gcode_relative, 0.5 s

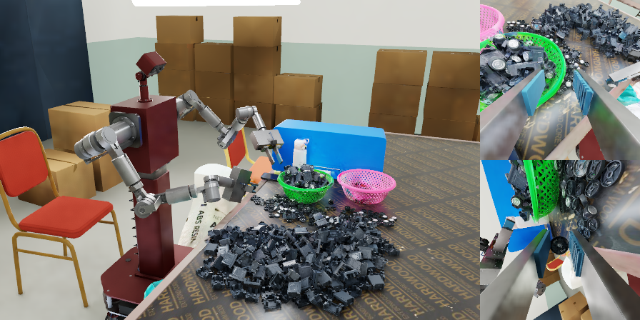R 495 47 93, 32 85 -43, -24 -36 -90, 23. L 555 203 174, 56 -55 -62, -64 -76 10, 36. Camera 1034 -1616 863, -32 88 -34, 94 34 0

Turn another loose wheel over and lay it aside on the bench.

T1 G91 G1 X9.4 Y-15.9 Z12.1 A17.1 B29.2 C-1.5 S0.0
T2 G91 G1 X-60.3 Y-90.4 Z-34.3 A-31.5 B9.8 C-10.1 S36.2
